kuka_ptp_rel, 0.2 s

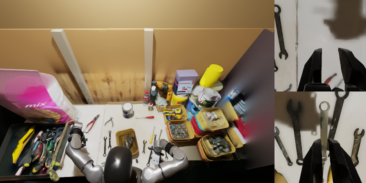R joints -101 -87 120 -21 -22 -36 45, 167 -208 78, -9 1 -100, 15 99 0, 8. L joints -115 73 -133 38 85 -83 35, 206 336 132, -18 -4 -98, -18 98 -1, 21. Camera -50 -61 1051, 66 0 -75, 3 -100 2

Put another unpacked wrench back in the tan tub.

R: PTP_REL {A1 -1.82, A2 0.36, A3 -0.55, A4 -0.69, A5 2.43, A6 -0.56, A7 2.27}
R: GRIP(0.0)
L: GRIP(20.7)
